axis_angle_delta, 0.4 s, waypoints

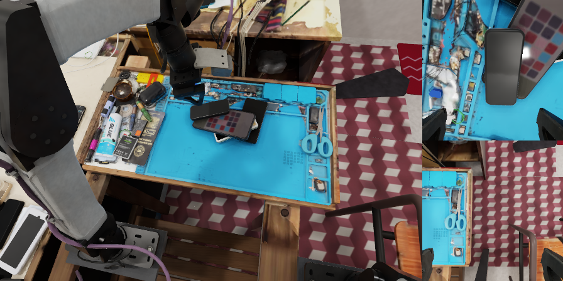R 278 -298 317, 48 0 -88, 0 -100 -1, 90. L 370 126 104, -1 -20 -98, -97 -23 6, 75. Camera 51 -2 560, 37 14 -92, 17 -98 -8

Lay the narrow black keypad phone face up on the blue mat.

left position: -0.5 -0.7 0.1; rotation: -0.57 0.58 -0.59 2.2; gripper: 7.4
